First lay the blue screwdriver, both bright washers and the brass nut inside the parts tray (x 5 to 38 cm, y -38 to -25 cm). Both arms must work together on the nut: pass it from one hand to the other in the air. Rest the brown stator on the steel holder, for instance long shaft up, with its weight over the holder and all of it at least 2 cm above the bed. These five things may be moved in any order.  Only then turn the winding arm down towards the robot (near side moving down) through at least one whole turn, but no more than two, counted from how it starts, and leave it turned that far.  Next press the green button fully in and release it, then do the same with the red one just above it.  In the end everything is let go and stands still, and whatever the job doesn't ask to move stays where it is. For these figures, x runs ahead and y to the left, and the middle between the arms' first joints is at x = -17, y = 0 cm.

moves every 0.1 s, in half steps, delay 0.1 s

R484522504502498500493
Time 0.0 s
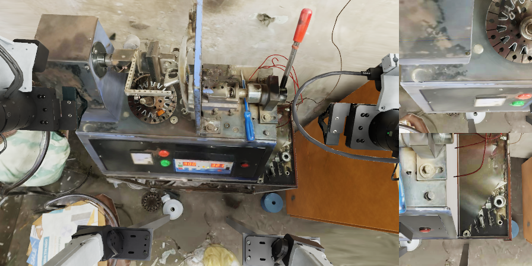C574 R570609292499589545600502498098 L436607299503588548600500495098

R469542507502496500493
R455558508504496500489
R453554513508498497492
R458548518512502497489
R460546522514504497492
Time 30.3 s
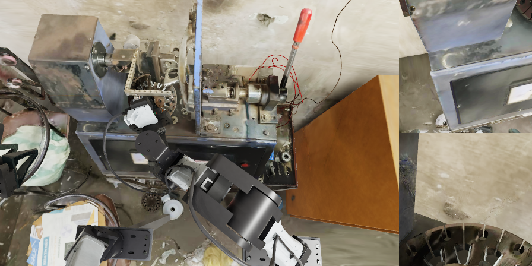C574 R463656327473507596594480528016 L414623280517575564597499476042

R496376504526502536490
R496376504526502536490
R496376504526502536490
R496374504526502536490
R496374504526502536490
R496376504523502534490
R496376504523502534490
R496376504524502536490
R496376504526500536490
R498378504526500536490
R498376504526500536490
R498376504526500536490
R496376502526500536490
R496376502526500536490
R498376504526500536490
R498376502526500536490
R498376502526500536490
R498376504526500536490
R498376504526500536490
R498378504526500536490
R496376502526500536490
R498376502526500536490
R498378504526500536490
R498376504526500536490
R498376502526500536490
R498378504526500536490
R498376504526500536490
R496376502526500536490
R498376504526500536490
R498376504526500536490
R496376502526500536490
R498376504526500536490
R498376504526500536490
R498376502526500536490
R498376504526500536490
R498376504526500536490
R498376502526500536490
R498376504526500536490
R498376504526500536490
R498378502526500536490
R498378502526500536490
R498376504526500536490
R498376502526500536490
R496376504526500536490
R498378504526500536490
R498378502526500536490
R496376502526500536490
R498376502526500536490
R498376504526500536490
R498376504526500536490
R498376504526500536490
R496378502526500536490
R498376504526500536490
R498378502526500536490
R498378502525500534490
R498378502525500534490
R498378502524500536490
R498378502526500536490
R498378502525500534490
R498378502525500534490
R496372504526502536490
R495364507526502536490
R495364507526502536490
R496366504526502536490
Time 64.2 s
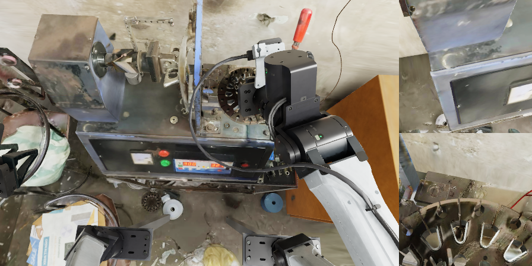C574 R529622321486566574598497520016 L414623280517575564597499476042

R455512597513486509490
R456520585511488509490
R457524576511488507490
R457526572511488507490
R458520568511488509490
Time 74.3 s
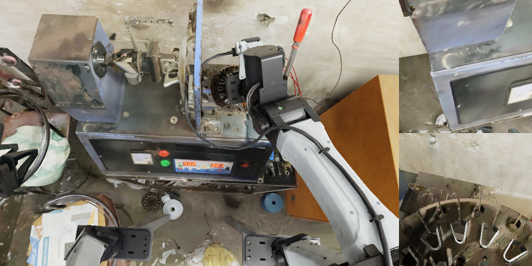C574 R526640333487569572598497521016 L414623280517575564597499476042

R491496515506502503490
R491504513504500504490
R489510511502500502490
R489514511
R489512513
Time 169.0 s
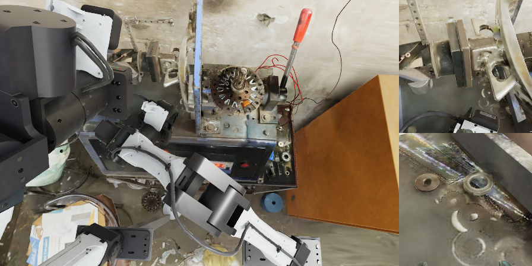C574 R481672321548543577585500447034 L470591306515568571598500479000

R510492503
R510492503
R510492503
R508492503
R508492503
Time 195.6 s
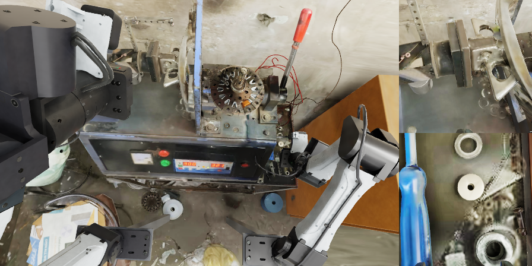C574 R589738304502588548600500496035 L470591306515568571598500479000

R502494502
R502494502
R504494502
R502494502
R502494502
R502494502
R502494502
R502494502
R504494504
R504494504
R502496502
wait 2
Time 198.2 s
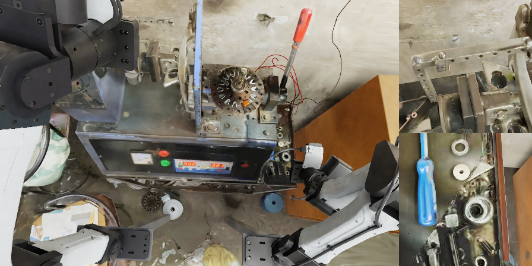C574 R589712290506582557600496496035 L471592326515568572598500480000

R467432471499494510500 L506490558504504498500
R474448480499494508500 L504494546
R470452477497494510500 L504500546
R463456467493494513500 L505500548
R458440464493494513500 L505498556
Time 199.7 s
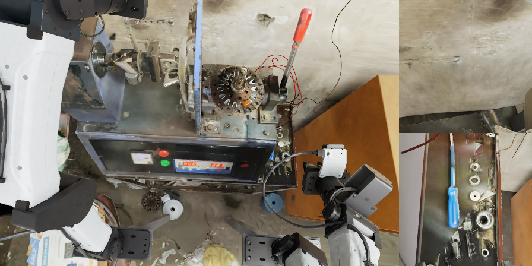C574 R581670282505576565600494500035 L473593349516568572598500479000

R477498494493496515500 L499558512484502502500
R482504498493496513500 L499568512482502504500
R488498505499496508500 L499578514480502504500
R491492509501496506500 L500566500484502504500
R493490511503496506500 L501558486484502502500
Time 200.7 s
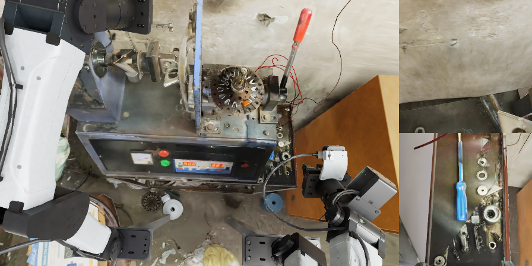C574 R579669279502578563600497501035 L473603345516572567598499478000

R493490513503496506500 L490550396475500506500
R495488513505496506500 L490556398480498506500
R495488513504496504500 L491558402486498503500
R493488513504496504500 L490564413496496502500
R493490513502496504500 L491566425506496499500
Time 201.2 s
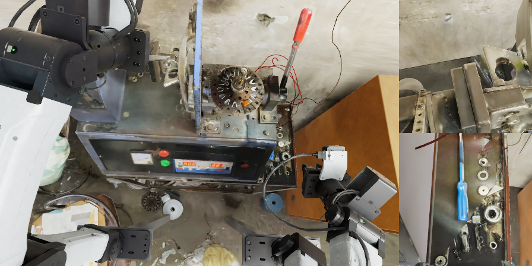C574 R578669279501578563600497501035 L472607329517575564597498477000

R495492513503496506500 L492564442516496498500
R495492513503496506500 L494560456522496496500
R495490513503496506500 L495556470526494496500
R493490513502496504500 L498558478526494496500
R493490513502496504500 L498562484524496496500
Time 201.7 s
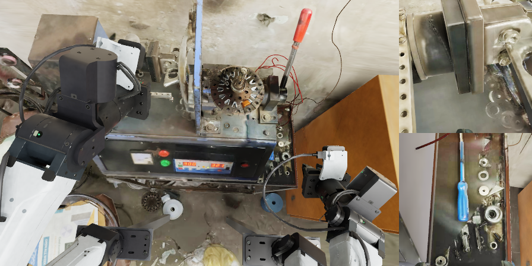C574 R578669279501578563600497501035 L471621316518568571597499477000

R495490513 L499568486522496496500
R495490513 L499560488522496494500
R495490513 L497552486522494496500
R495490513 L491504493522492496500
R495490513 L486466499520490496500
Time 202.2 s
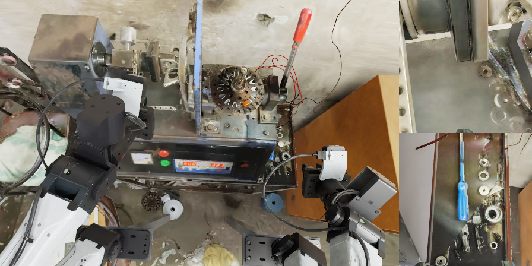C574 R578669279501578563600497501035 L470633312518555582598501478000

R495490513 L482446504516490496500
R497490512 L482442506516490494500
R497492508 L481446516516490494500
R496496504 L482456522514490495500
R496498502 L480466524512490497500
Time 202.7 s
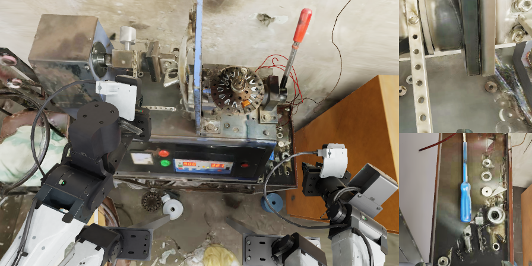C574 R578669280500578562600499502035 L468628312516550585598501481000

R498496504 L482468526510492497500
R498496504 L485466528512494497500
R498496504 L487466527512494497500
R498496502 L491468527512496497500
R498496502 L494468525512498497500
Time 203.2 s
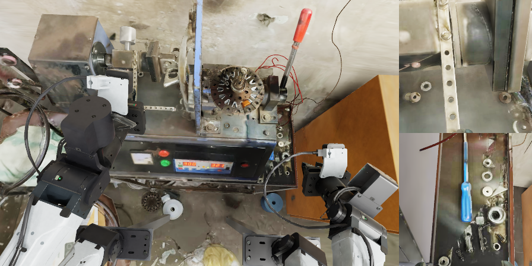C574 R578669280499578563600499503035 L465627315512548587599501486000

R498496502 L496470520510498497500
R498496502 L500470516510500497500
R498496502 L501472514508500497500
R500496502 L501474512508500497500
R500496502 L501476512508500499500
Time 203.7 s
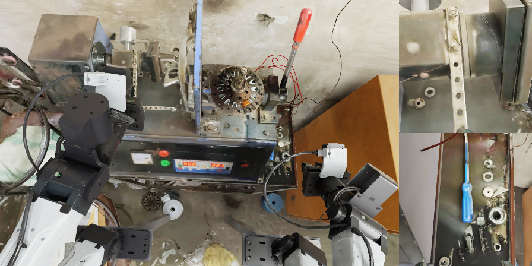C574 R578669280499578563600499503035 L464626316511547588599500488000

R500496502 L499476512508500499500
L501478512508500499500
L501478510508502497500
L501478510508502497500
L501478510506502499500
L501478510506502499500
L503478510506502499500
L503480510506502499500
L503480510506502499500
L503480510506502499500
L503480510506502497500
L503480510506500497500
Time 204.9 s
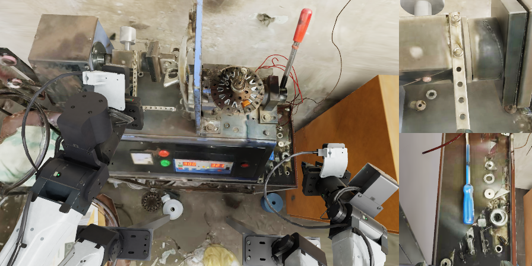C574 R578668281498578563600500503035 L464625317511546588599501488000

L503482508506500497500
L503484506
L503486506
L503486506
L503486506
L503486506
L503486506
L501488506
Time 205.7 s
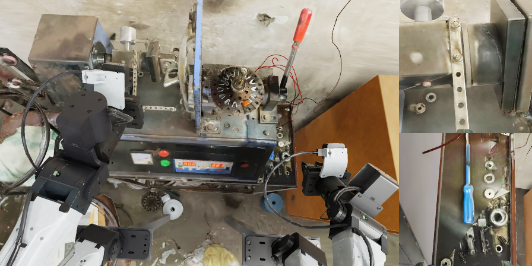C574 R578668281498578563600500503035 L464624317511545588599500488000

L500490504
L500494504
L500496502
hold
hold
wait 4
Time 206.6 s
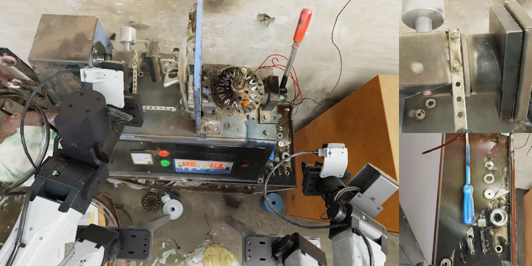C574 R578668281499578563600500503035 L464623318511544589599500488000

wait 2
L499518494498502502506
L501536488496502502506
L500558482496502502507
L500578476494502503506
L500582480504500502505
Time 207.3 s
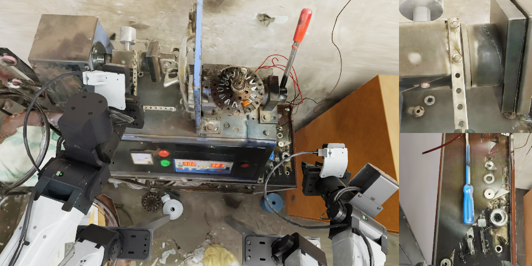C574 R578668281499578563600500503035 L464629316511546588599500488003

L499572488514500499500
L498570500522500498500
L501582510522500500500
L500580526524500500500
L502570538526500500500
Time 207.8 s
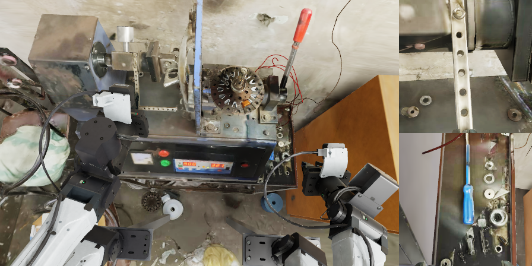C574 R578668281499578563600500503035 L464638318512533594599499488004

L503544548528500499500
L505518554532502497500
L503492536528502497500
L503478534526502496500
L503472534524502498500
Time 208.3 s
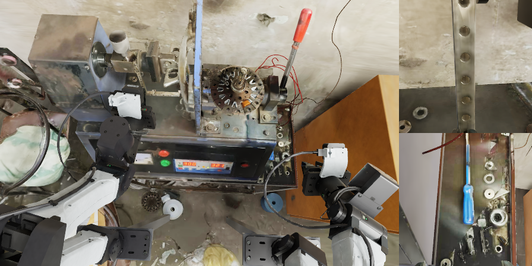C574 R578668281499578563600500503035 L464651327511524597599500489004

L504470540524502498500
L503466534522502498500
L505462528520502498500
L504462524520500498500
L504462526518500498500
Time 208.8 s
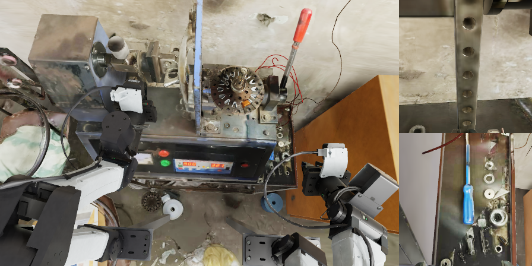C574 R578668281499578563600500503035 L464652333512519597599500488004

L502462526518500498500
L502462524518500498500
L502466524516502498500
L502470522514502499500
L503472514514502499500
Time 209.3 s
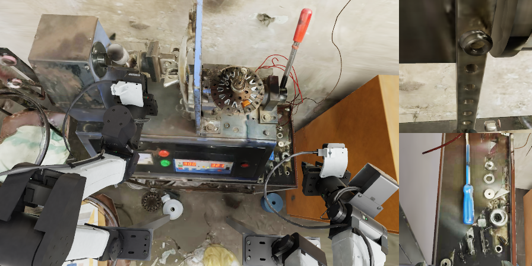C574 R578668281499578563600500503035 L464650337512516598599499488004

L503472508512500499500
L502474504512500499500
L502474504512500499500
L502474504512500499500
L500476504512500499500
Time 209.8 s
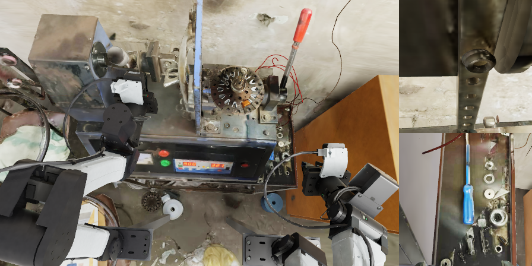C574 R578668281499578563600500503035 L464650338512515598599499488004

L502476504510500499500
L502476504510500499500
L502476504510500499500
L502476504510500499500
L502476504510500499500
L502476504510500499500
L502476504510500499500
L502476504510500499500
L502478502508500501500
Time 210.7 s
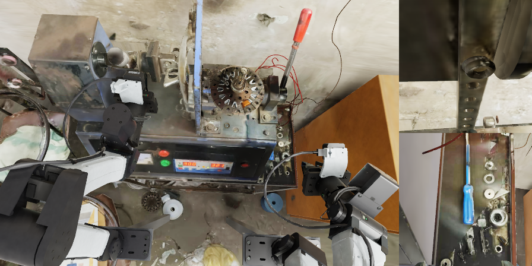C574 R578668281499578563600500503035 L464649338512513598599499488004

L500484502506500501500
L500490500
L500492500
L502492500
L500494500
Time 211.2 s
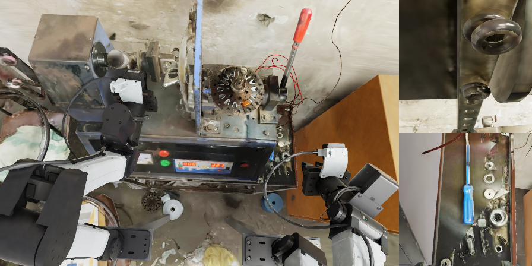C574 R578668281499577563600500503035 L464648339512511599599500488004

L500494500
L500494500
L502494500
L502494500
L500494500
L495500470496498500505
L492504440490496501505
L492506440490496501500
L489526425480494502500
L486560417466492505500
L485578427462492506500
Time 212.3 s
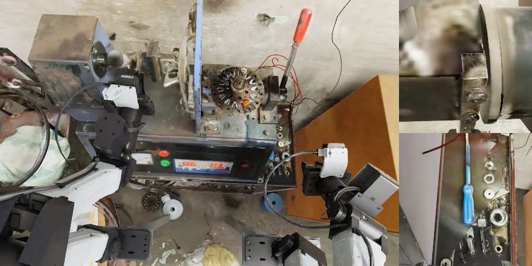C574 R578668281499577563600500503035 L464640332511505599599500489007

L482578419458490506507
L480580414454490506507
L481584424457492508500
L475564426449490509500
L473556426437490510500
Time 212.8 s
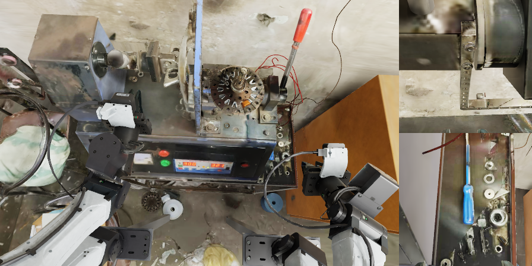C574 R578668281499577563600500503035 L462638320508512599600499492014

L473516432425492511500
L473474448421494510500
L473474466411494513500
L473488470401496514500
L476494484399498514500
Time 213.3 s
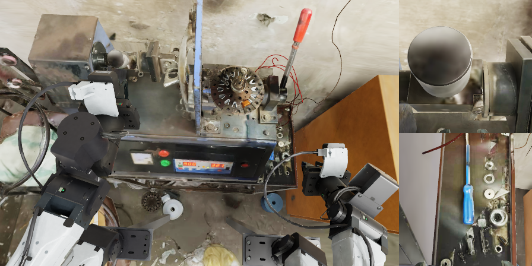C574 R578668281499577563600500503035 L460614318504533594600499496014

L484494496403500511500
L488512503412502508500
L492534501420502506500
L494554501428500505500
L497554510436500506500
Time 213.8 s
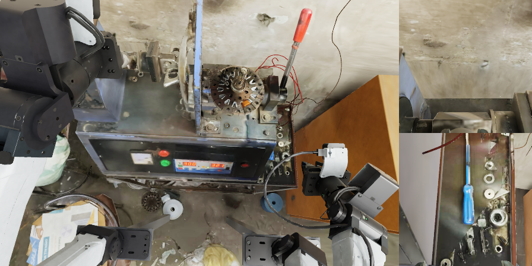C574 R578668281499577563600500503035 L459598329503558582600500496014

L496560518442500506500
L495562527446500505500
L493574527446500505500
L494582525448500505500
L495600507446500505500
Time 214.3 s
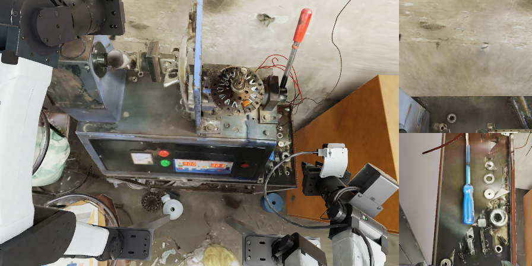C574 R578668281499577563600500503035 L460597344503570571600500496014

L495612490446500505500
L493618473446500505500
L491616469448500503500
L490602457456500504500
L491590447464500503500
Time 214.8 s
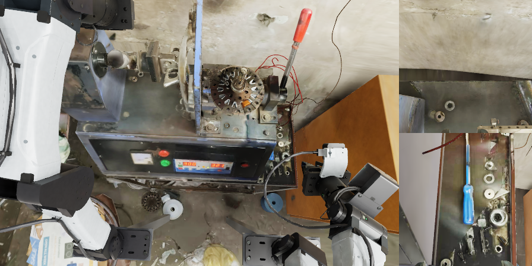C574 R578668281499577563600500503035 L460611350502582558600500496014

L491574429472500503500
L492546418482500502500
L491512410494500501500
L493498410
L491512408496500500500
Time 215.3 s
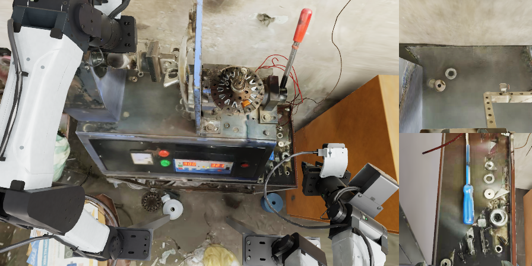C574 R578668281499577563600500503035 L459620343501585552600501496014

L491534410492500501500
L493556410490500503500
L493568408488500503500
L494570412490498505500
L492568420494498505500
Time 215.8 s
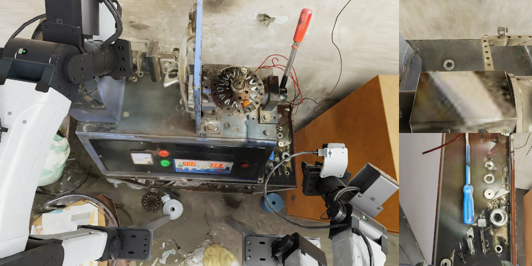C574 R578668281499577563600500503035 L458621332503580560600500495014

L493566428500498504500
L493572430500498504500
L494580434502498504500
L494586440502498504500
L493588446504498504500
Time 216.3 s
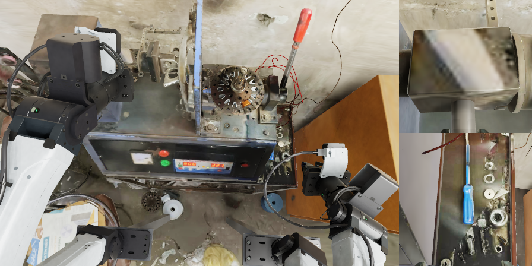C574 R578668281499577563600500503035 L458625325504569572600500495014

L493586452506498503500
L494580462510498503500
L495576468512498503500
L496572474512498503500
L496570478512498503500
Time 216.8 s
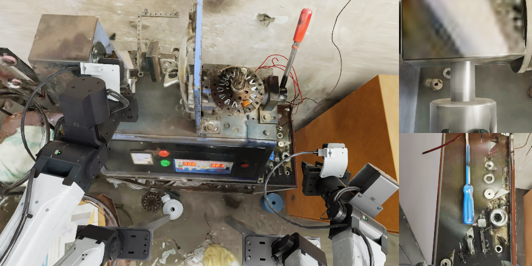C574 R578668281499577563600500503035 L458634321504556583600500495014

L494568482511498505500
L495568486511498505500
L495566488509498505500
L495564490508498503500
L496564496506498503500
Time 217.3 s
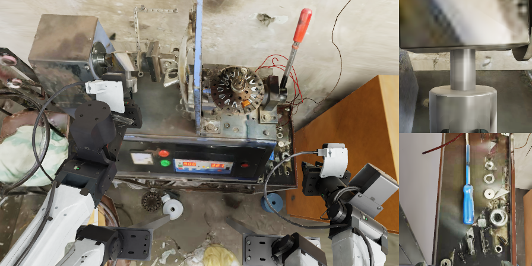C574 R578668281499577563600500503035 L458638321504540591600500495014

L496566498506498503500
L496562502506498503500
L496558504506498503500
L497554506506500503500
L497548508508500503500
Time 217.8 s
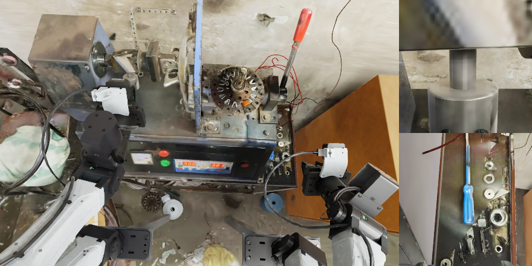C574 R578668281499577563600500503035 L458643325504528596600500496014

L499542512510500503500
L502538516510500501500
L500536522510500501500
L500532522510502501500
L500528518506502501500
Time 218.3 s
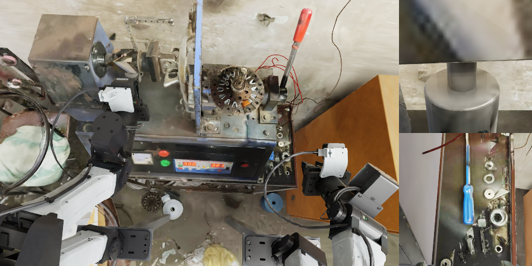C574 R578668281499577563600500503035 L458647332503516599600500497014

L502522516
L502518516498502502500
L502518516
L502518516498502500500
L502516516
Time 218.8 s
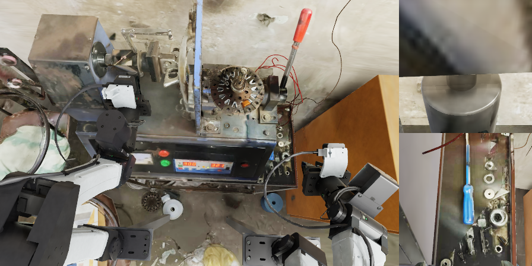C574 R578668281499577563600500503035 L458648335503512599600500497014

L502516516
L501516514496502500500
L501516508
L500518502
L500518498494502503500
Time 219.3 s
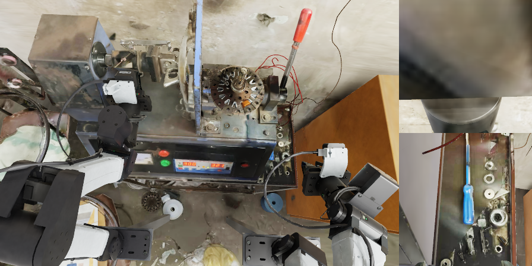C574 R578668281499577563600500503035 L459647338503510599600500497014

L500518498494502503500
L500518498494502503500
L500518498494502501500
L500518498494502501500
L500518498492502501500
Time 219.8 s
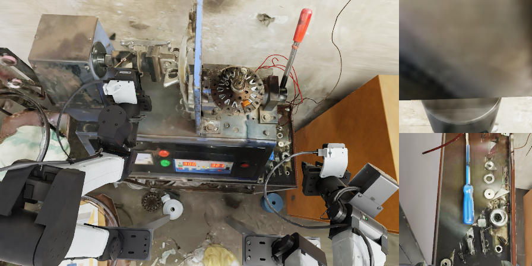C574 R578668281499577563600500503035 L459647338503510599600500497014

L500518498492502501500
L500518498492502501500
L500518498492502501500
L500518498492502501500
L500518498494502501500
L500518498494502501500
L500516498494500501500
L500516498494500501500
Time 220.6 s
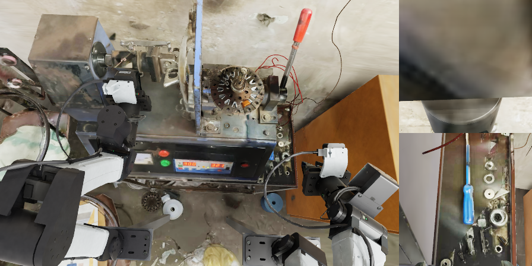C574 R578668281499577563600500503035 L459647339504510599600500496014

L500516498494500501500
L500516498494500501500
L500516498494500501500
L500516498494500501500
L500516498494500501500
L500516498494500501500
L500516498494500501500
L500516498494500501500
L500514496
L500512496
L500510496
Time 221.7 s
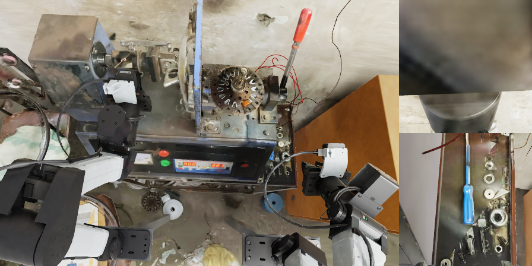C574 R578668281499577563600500503035 L459648339504511599600500496014

L500508496
L500508496
L501506466492498501500
L502502438488498501500
L498500438488498501500
L499494428488498501495
L498502420484496502495
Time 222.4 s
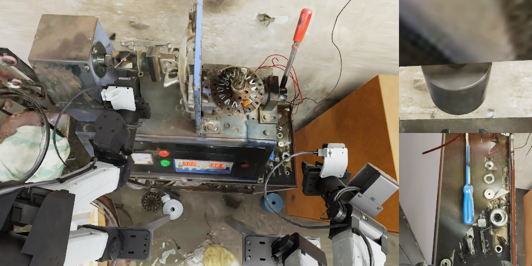C574 R578668281499577563600500503035 L459647333505514599600501495013

L497518430482496502500
L497516424480496502500
L494520420476494502500
L499502406466498503495
L503478407460502506495
